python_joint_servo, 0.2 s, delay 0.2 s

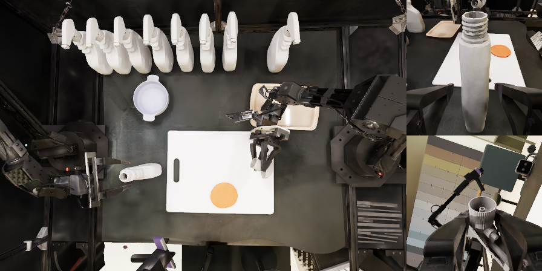R joints -32 26 35 82 103 -81, -38 -125 156, -95 30 13, -2 34 -94, 30. L joints -81 -36 78 73 72 -127, -67 257 132, 11 -91 -40, -99 -12 -1, 57. Camera 2 -16 856, 7 7 -100, 1 -100 -7
right.servo_j([-0.566, 0.462, 0.611, 1.438, 1.798, -1.408])
right.gripper.move(0.030)
left.servo_j([-1.412, -0.622, 1.359, 1.280, 1.256, -2.224])
left.gripper.move(0.057)

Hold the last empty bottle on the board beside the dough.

right.servo_j([-0.553, 0.462, 0.602, 1.481, 1.807, -1.327])
right.gripper.move(0.000)
left.servo_j([-1.368, -0.601, 1.365, 1.321, 1.223, -2.255])
left.gripper.move(0.048)
